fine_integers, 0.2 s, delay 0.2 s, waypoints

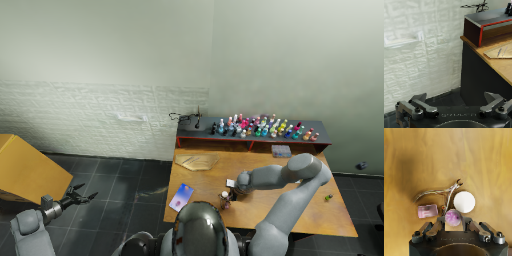R 330 -207 19, 4 17 -98, 98 -19 0, 29. L 307 589 284, 73 -39 -57, -47 -88 0, 102. Camera -69 2 1272, 62 2 -78, 0 -100 -3
32959,-20658,1942,-23305,-19252,-2107,2920,30721,58893,28395,25207,-6276,13200,10180

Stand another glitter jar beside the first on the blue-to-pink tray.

32872,-20715,7145,-23313,-19232,-2048,0,30721,58893,28395,25207,-6276,13200,10180
